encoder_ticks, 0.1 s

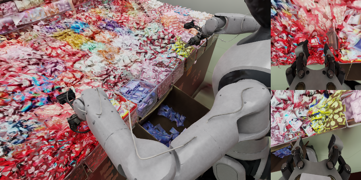R joints 32 6 -29 -117 -3 38 50, 419 -467 264, 56 -15 -82, -26 -96 0, 90. L joints 15 -19 -14 -90 9 13 -48, 536 425 237, 55 1 -83, -10 -99 -8, 48. Camera 41 650 882, 44 -58 -69, -79 -61 0
2414,2121,1718,713,2015,2478,2613,90,2218,1830,1887,1019,2151,2194,1501,48

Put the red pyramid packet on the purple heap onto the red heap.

2414,2121,1718,713,2015,2478,2613,90,2223,1827,1889,1022,2152,2193,1507,7
